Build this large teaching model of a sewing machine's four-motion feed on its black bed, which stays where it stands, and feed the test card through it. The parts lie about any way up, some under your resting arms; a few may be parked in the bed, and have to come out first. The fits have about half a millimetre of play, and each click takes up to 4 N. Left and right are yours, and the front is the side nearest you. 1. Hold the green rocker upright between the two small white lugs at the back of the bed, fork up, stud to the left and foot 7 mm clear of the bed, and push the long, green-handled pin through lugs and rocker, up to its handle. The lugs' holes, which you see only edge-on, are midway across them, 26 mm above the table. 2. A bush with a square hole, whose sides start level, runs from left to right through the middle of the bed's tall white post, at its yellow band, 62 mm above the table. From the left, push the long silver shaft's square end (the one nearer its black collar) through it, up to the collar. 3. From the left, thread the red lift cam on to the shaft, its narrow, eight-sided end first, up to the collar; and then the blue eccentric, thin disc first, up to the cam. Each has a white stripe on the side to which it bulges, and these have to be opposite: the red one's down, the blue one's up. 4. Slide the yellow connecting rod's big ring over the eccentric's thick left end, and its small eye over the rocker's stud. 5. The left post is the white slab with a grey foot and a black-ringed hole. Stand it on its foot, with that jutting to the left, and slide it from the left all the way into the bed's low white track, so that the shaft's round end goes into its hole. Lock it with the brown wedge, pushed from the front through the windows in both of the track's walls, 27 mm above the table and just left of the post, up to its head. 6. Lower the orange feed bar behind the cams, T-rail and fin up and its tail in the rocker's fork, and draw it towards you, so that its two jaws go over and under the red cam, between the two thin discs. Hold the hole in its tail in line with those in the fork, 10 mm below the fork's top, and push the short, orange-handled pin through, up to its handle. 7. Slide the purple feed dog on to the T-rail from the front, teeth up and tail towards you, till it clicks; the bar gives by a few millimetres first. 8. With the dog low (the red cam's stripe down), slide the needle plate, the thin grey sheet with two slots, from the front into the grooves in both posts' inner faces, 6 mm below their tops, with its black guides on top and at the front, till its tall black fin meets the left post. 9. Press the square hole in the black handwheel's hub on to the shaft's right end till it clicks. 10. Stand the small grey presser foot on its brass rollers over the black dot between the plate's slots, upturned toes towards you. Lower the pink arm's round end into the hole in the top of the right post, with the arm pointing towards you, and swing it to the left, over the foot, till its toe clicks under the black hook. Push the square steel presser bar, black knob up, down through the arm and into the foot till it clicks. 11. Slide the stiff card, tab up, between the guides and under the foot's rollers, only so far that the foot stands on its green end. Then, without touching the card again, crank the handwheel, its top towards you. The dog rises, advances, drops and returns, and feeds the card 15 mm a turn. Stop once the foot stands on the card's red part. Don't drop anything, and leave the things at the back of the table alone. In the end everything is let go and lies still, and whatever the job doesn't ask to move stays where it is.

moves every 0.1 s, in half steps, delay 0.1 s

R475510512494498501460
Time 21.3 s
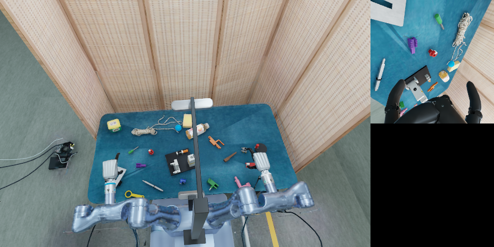C557 R592803382426559532495448585094e624737310 L399798373546569556487442581096e388739291

R448522522490494503460
R435524527489492504465
R461516517492496502484
R460516518492496502493
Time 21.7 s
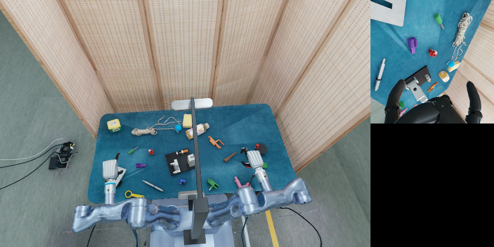C557 R583806386424560526493453588040e623738314 L399798373546569556487442581096e388739291

R449524524489496501500
R432524526487492505500
R460516518493496504500
R460516518493496504500
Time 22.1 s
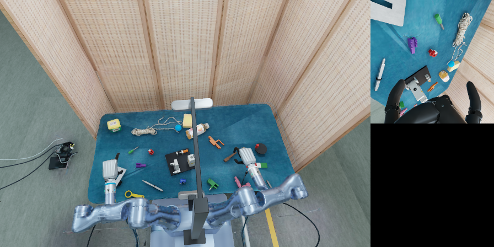C557 R573810390423561519490459591036e621739319 L399798373546569556487442581096e388739291

R448524522490496503500
R433524528488492502500
R459516516490496503500
R460514518492496502500
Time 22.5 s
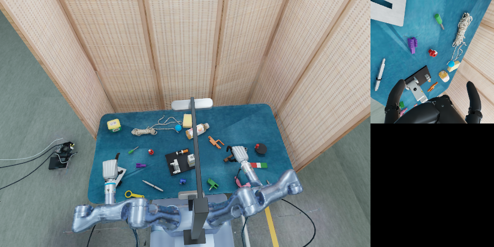C557 R563814394421561512487465593036e619742325 L399798373546569556487442581096e388739291

R448524522490494503500
R432524526489492504500
R461516517492496502500
R460516518492496502500
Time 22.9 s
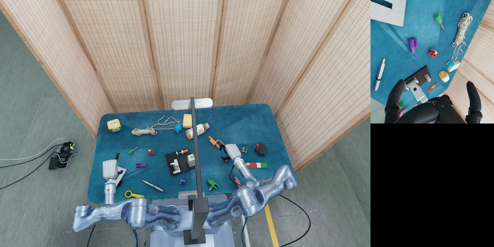C557 R553818398420560505484471594036e615744332 L399798373546569556487442581096e388739291

R449524524489496501500
R430524527487494505500
R459516516493496504500
R461516517492496502500
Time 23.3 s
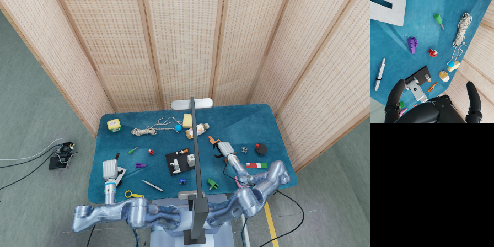C557 R543822402419558498482478596036e610746338 L399798373546569556487442581096e388739291

R449524524489494501500
R430524527489492504500
R458516514492496502500
R458516514490496503500
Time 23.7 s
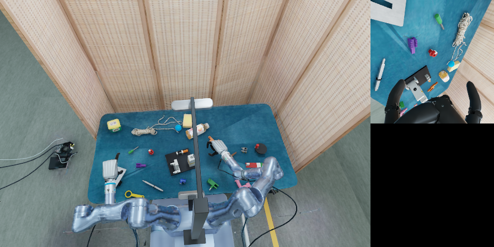C557 R534827407418557491478484596036e603748344 L399798373546569556487442581096e388739291

R449522524489494504500
R432524526489492504500
R458516514492496502500
R457516513492496502500
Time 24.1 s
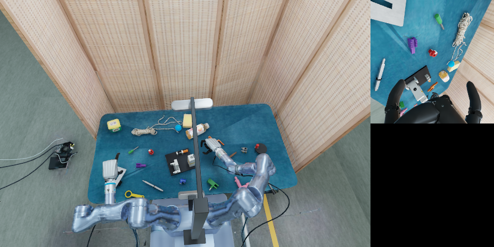C557 R524831411418555484475490596036e596750350 L399798373546569556487442581096e388739291

R448522522489494501500
R436522522488492502500
R455516514492496502500
R464514506494498501500
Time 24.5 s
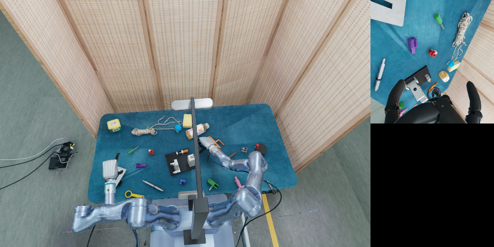C557 R513835415418552477471496596036e587752354 L399798373546569556487442581096e388739291

R468516504
R467514502497498502500
R473512501
R478508501498498501500
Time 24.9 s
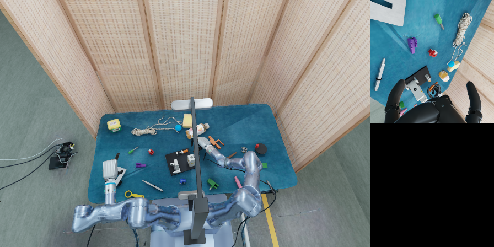C557 R508837416418551476471498596036e583754355 L399798373546569556487442581096e388739291

R482508501
R487506501498498501500
R487506501
R485506502
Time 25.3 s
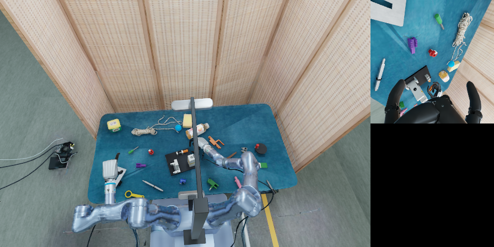C557 R505839416418550474470499595036e580756355 L399798373546569556487442581096e388739291

R484506500498498501500
R490504499
hold
hold
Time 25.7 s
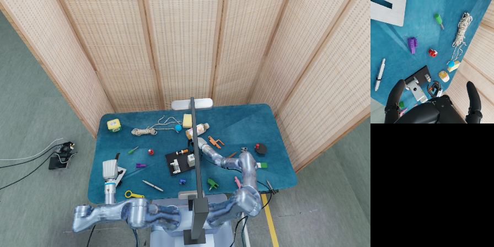C557 R503840416418550473469500595036e578757355 L399798373546569556487442581096e388739291

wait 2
R495502498
R490506499
R486506496
R489506497
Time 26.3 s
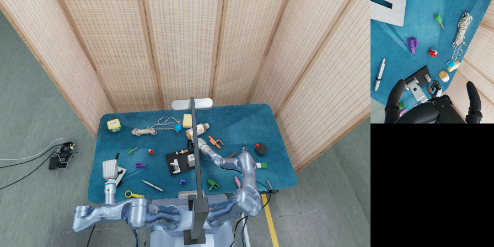C557 R502841416418550473469500595036e577758355 L399798373546569556487442581096e388739291

R489506497
R489506497
R489506497
R489508497
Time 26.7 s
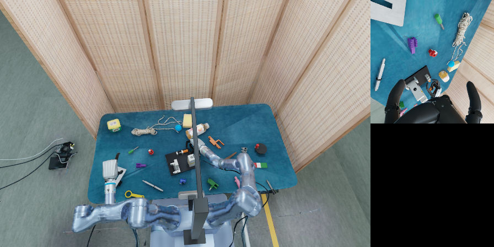C557 R500842415418550473469500595036e575759355 L399798373546569556487442581096e388739291

R489508497
R491504496
R492504498
R492506498
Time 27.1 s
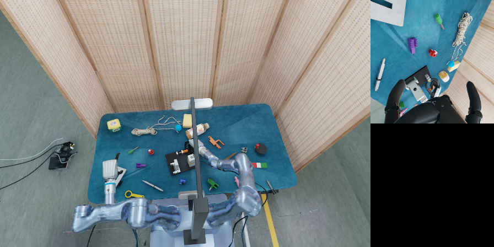C557 R498843415418550473469500595036e573760355 L399798373546569556487442581096e388739291

R491506496
R497504499
hold
hold
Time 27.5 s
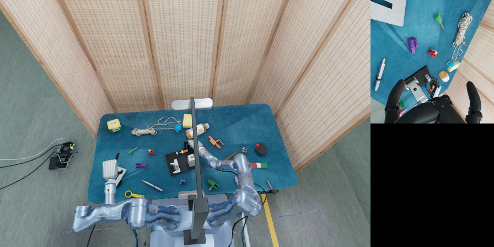C557 R496844414418550473469500595036e572761354 L399798373546569556487442581096e388739291

hold
hold
R500500500500500500466
R500500500500500500466
R500500500500500500490
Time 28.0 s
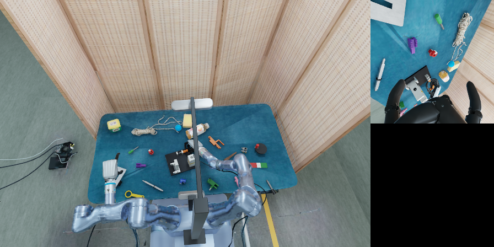C557 R496844414418550473469500595014e572761354 L399798373546569556487442581096e388739291

R500500500499500498490
R500500500499500498490
hold
hold
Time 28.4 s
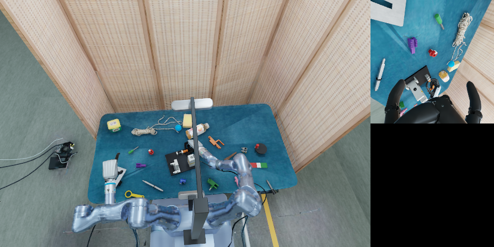C557 R496844414418550473469500595014e572760355 L399798373546569556487442581096e388739291

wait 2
R507500501
R511500503
R514500504
R500500500
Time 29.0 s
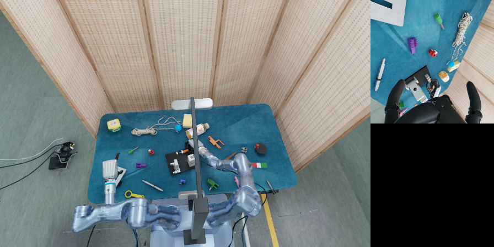C557 R497844415418550473469500595015e573760355 L399798373546569556487442581096e388739291

R500500500
hold
hold
hold
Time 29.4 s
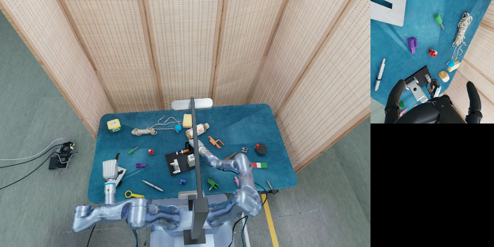C557 R498844415418551473469500595015e573760355 L399798373546569556487442581096e388739291

R503500501
R505500502
R505500502
hold
hold
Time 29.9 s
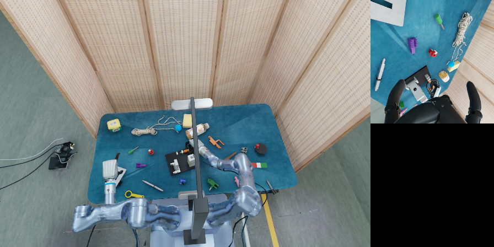C557 R498844415418550473469500595015e573760355 L399798373546569556487442581096e388739291

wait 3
R506500503
R512500505
R512500505
R512500505
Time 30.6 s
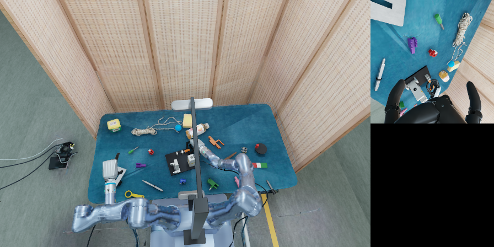C557 R500844416418550473469501595015e574760354 L399798373546569556487442581096e388739291

R512500505
R512500505
R512500505
R515500506
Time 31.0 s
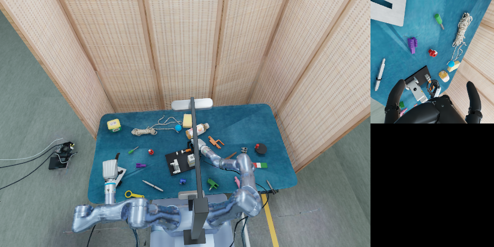C557 R502844416418550473469501595015e576760354 L399798373546569556487442581096e388739291

R513500507
R513500507
R513498507
R513498507
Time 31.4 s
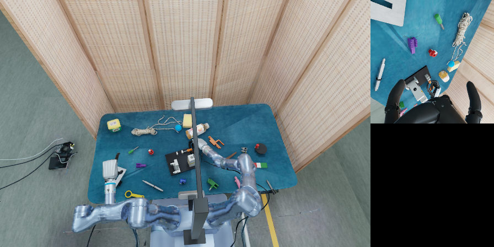C557 R504844417418550472469501595015e577760354 L399798373546569556487442581096e388739291

R507498505
R502498503
hold
R500498504
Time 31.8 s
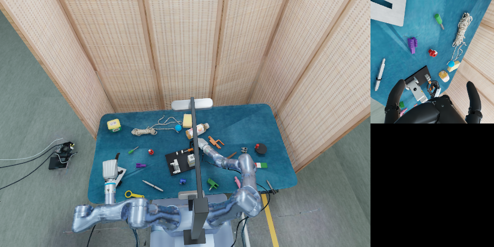C557 R506844417418550473469501595015e578759354 L399798373546569556487442581096e388739291

R500498504
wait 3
R505456497500498500490
R511414496500494500490
R518390495503492501490
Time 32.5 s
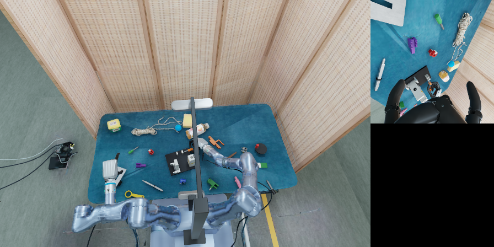C557 R506838416419551470466501594015e581755355 L399798373546569556487442581096e388739291

R514388483503488498490
R508394466502480499490
R513398461503476498490
R514426447504468495490
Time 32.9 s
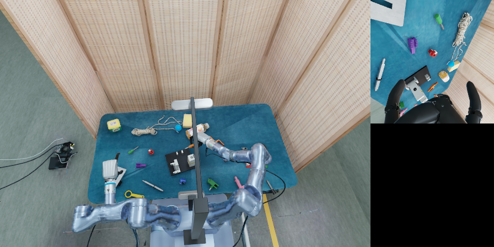C557 R507816411423551462456499590015e591737356 L399798373546569556487442581096e388739291

R513448438504462495490
R517472431506460494490
R520482434508460493490
R520494434504462495490
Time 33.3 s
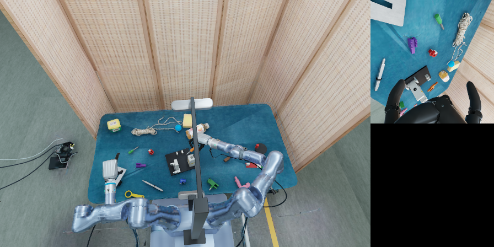C557 R509806399438556446433497574015e604740346 L399798373546569556487442581096e388739291

R508490427497464502490
R506498428497464499490
R507502430499464498490
R507514430499462498490
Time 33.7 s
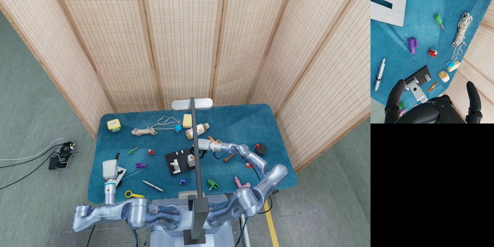C557 R512805385457560432415498553015e607754338 L399798373546569556487442581096e388739291

R507522430500462500490
R501514456500478500490
R501526465500482500490
R504546461502478499490
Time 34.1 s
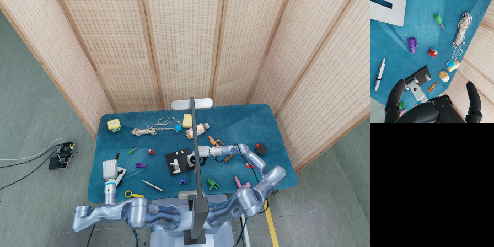C557 R514809375473561426406499533015e605757337 L399798373546569556487442581096e388739291

R502550453497478499490
R499554466497484499490
R500564475500488500490
R500570475500488500490
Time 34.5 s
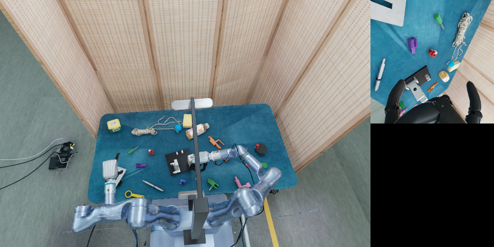C557 R515820368484563424402499520015e601762337 L399798373546569556487442581096e388739291

R498546480497492499490
R497544483497494499490
R499556487500492500490
R499560482498492501490
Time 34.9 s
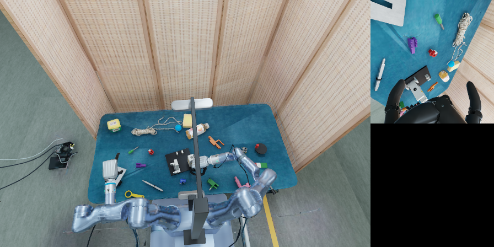C557 R515832366489563423401500515015e596767336 L399798373546569556487442581096e388739291

R495532487
R493524492
R496528497
R496528497
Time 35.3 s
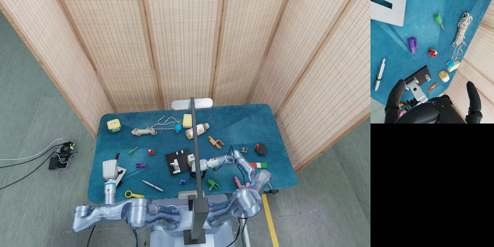C557 R516840364491563423401500512015e592771337 L399798373546569556487442581096e388739291

R496522497
R496516497
R496508497
R496508500
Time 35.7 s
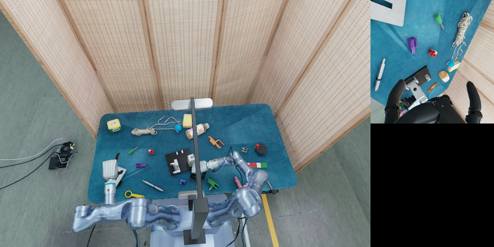C557 R516845363491563423401500512015e589773337 L399798373546569556487442581096e388739291

R496510500
R497508499
R497508499
R497512499
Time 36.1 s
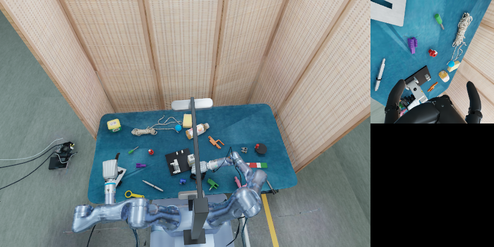C557 R515847364491563423401500512015e587773337 L399798373546569556487442581096e388739291

R497508499
R500506500e503494505
R502506499e505494504
R504506500
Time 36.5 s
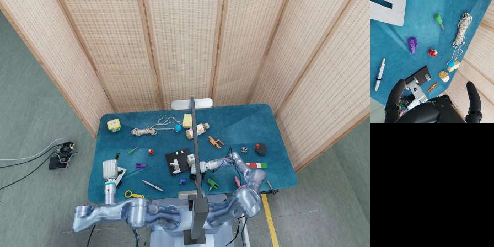C557 R514847363490562422401499512015e586773338 L399798373546569556487442581096e388739291

R504506500
R504506500
R504506500
R503506501
R504506500
R504506500501500497524
R504506500501500497524
R504506500501500497515
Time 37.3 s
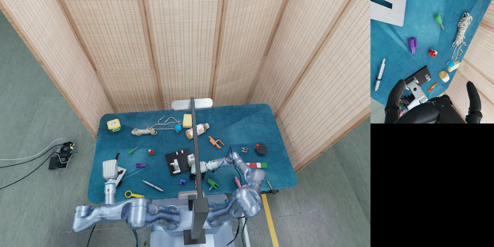C557 R515848363490562422401499512021e587773338 L399798373546569556487442581096e388739291

R500498500500500500505
hold
hold
hold
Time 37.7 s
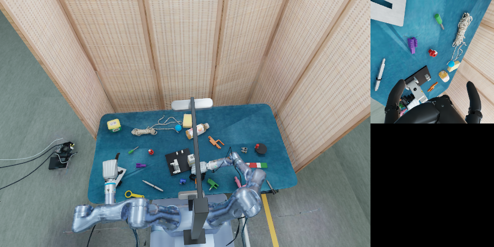C557 R515848363491563423401500512028e588772338 L399798373546569556487442581096e388739292

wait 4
R498476497 L527514503496502489462
R499454494 L553528505494504476462
R503460496 L553530505494504476484
R522462502504508500500 L550530504492502477500
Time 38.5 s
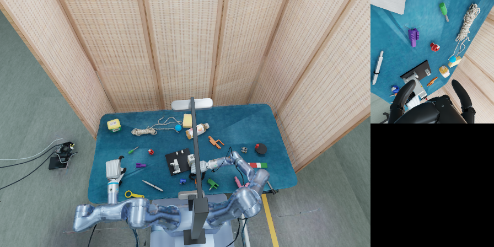C557 R514842362490562422401499512028e592771336 L405801373553565554483445582057e388741292

R532454505506516503500 L560532505493504474500
R533464507506516503500 L555528504494504476500
R543474511508520502500 L553530505492504477500
R553476517510526506500 L558532506493504474500
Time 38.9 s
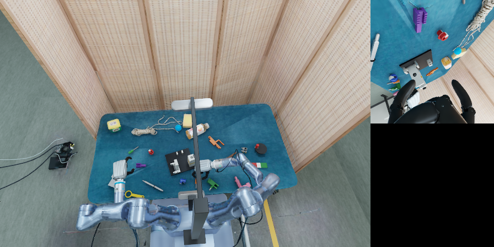C557 R520834363482565426402497521028e602768329 L415807374564558550477453585057e390746294

R551484518509524504500 L553530505492504477500
R547480515507526505500 L552530503492504477500
R551476518510528506500 L560532505493504474500
R550482516507524505500 L555530504493504479500
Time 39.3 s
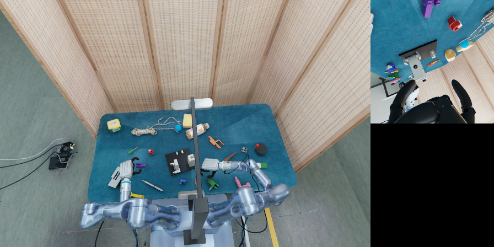C557 R530829365467568435408491537028e609767316 L426812376575548545472461588057e391750296

R547480515508524507500 L552530503492504477500
R552474515511528508500 L557532505493504474500
R546480513507524505500 L553530505493504479500
R546480513507524505500 L553528505493502479500
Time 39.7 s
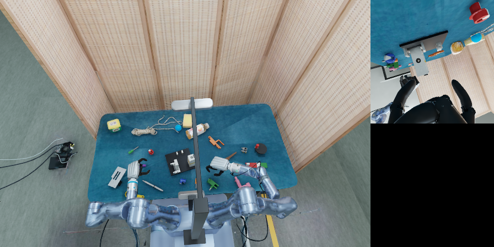C557 R540825368454570446416485552028e611767302 L437818376583537541469471590057e394757299

R553476517511528508500 L558532506493502474500
R547480515508524507500 L553528505494504476500
R544478512508524507500e494498456 L551528506493504479500
R548474517511526508500 L557532507493504474500
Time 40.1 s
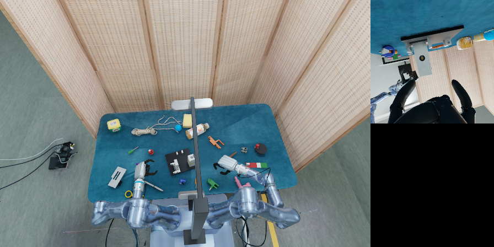C557 R549821370443571459427478564028e610767291 L447824377589525538466481592057e398763301

R547480515506524506500 L555528504493504479500
R546480513507524508500 L553528505493504479500
R552476515511528508500 L559530508493504474500
R546480513508524507500 L553530505493504479500
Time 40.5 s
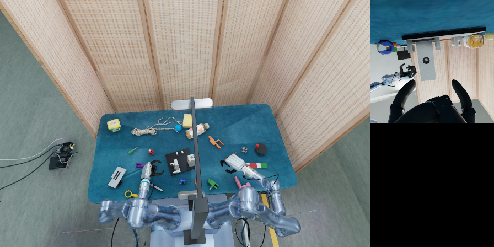C557 R560817373433571477442470576028e607767281 L459830379594509534467493594057e404769304

R542478513507522505500 L555522508496502484500
R547476515510524506500 L562518513497502486500
R547480515510524506500 L564516512497504486500
R552478515509528509500 L533508507498502492500
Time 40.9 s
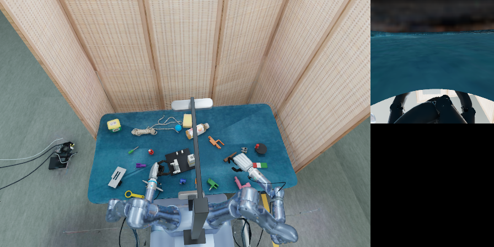C557 R568813376429569490454464581028e603768275 L469834380595501532468498595057e410774306

R560472517511532508500 L509502504
R546480513507524505500
R541480512508520507500
R544478514510522506500
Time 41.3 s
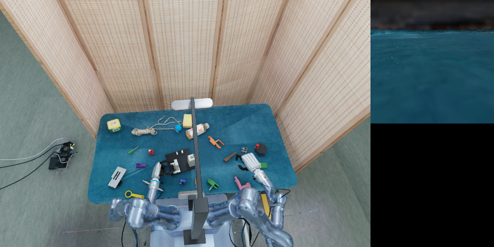C557 R579808378425565509472456586028e597771270 L472835381595499532468499595057e412776307

R546480513508524507500
R527490508505514504500
R522490506504510503500
R524490505504512503500
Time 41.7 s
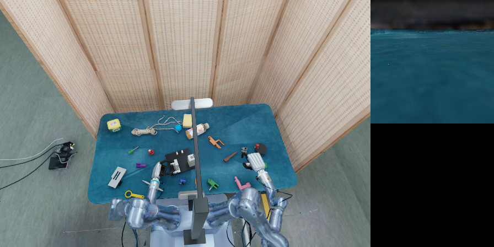C557 R585806380425563519483453586028e593772268 L472835381595499532468499595057e412776307

R524490507505512502500
R520490507505510502500e499496494
R516492505504508503500e503494494
R513494502500508504500
